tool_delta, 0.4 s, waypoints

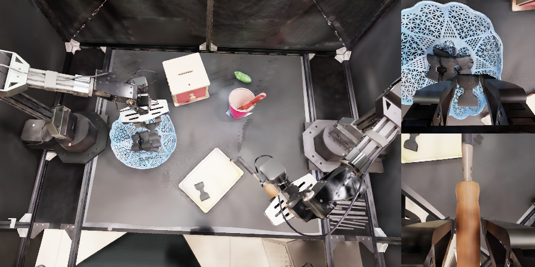R 226 750 68, -4 99 15, 78 -6 63, 29. L -170 848 331, 4 100 -1, 97 -4 23, 32. Camera 964, 0 94 33, 100 0 0

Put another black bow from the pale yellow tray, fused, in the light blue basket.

R503500498501501501471 L503490572504501500484
